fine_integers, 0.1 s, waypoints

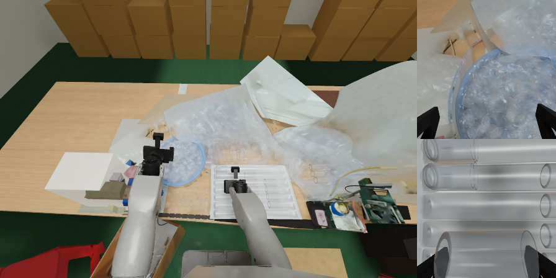R 484 -80 122, 42 0 -91, 0 -100 0, 69. L 590 296 341, 77 10 -63, 0 -99 -15, 89. Base. Camera 159 59 1064, 56 0 -83, 0 -100 0
48354,-8020,12228,30641,39,6798,6930,58960,29565,34053,-27158,900,-12857,8908,0,0,0

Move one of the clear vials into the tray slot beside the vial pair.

49747,-5151,11568,30678,-47,6754,5964,58957,29566,34049,-27159,900,-12854,8907,-29,-6,-1
